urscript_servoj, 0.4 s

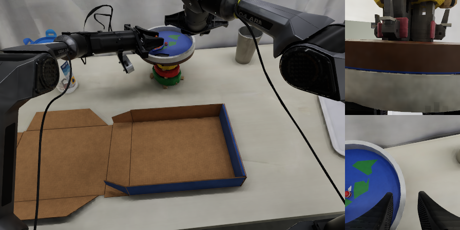R joints 31 131 -124 -32 61 53, 534 -75 207, 63 -12 -77, -19 -98 0, 27. L joints -6 145 -113 -94 61 -63, 560 40 172, 34 -92 -19, 94 35 1, 29. Camera -49 37 548, 63 -4 -78, -9 -100 -2
servoj([0.5459, 2.2868, -2.1668, -0.5572, 1.0560, 0.9188]) # right
rq_move(186) # right
servoj([-0.1010, 2.5344, -1.9752, -1.6383, 1.0652, -1.1025]) # left
rq_move(180) # left

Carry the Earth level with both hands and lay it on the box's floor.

rq_move(184) # right
servoj([-0.0974, 2.5247, -1.9624, -1.6391, 1.0735, -1.0930]) # left
rq_move(178) # left
